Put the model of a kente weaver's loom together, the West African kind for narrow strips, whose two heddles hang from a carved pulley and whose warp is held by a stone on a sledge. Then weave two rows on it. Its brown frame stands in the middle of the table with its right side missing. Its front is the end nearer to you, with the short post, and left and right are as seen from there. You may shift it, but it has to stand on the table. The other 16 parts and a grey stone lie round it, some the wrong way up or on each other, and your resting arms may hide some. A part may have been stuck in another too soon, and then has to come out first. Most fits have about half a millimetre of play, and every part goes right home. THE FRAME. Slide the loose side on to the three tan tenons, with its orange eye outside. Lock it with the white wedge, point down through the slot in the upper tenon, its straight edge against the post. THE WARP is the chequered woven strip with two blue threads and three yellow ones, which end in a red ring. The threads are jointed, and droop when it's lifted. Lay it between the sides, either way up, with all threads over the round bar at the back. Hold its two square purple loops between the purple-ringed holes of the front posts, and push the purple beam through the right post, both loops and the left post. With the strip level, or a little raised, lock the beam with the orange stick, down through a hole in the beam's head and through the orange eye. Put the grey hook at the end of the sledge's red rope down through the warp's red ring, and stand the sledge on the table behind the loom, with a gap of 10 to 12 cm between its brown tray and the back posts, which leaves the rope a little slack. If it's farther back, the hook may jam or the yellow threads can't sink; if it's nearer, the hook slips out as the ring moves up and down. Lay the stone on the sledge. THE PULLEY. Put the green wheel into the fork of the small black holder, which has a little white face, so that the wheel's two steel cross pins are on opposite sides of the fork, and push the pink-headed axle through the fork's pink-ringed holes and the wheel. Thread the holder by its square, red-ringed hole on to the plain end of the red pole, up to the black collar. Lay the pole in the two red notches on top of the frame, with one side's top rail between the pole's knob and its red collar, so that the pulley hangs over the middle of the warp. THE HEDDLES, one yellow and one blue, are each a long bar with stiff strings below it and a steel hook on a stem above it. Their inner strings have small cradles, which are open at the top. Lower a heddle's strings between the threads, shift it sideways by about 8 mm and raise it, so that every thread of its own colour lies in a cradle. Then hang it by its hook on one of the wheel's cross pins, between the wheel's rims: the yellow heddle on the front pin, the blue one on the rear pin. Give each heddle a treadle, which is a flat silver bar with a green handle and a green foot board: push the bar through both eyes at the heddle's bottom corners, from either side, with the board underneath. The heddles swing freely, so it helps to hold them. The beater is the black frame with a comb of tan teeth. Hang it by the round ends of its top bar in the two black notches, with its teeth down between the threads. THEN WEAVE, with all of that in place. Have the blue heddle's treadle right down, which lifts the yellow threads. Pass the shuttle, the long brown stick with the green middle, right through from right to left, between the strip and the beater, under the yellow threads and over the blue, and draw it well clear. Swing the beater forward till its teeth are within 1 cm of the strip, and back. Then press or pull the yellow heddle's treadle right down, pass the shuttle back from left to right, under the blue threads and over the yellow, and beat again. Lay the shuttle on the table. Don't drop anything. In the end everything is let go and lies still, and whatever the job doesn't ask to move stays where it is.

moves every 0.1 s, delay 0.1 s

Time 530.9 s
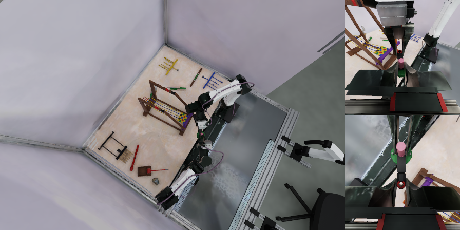C574 R548787311508571430401501489025 L549776297501500600600498499025

L500497500
L500495500
L500494500502499497500
L500494501502499497500
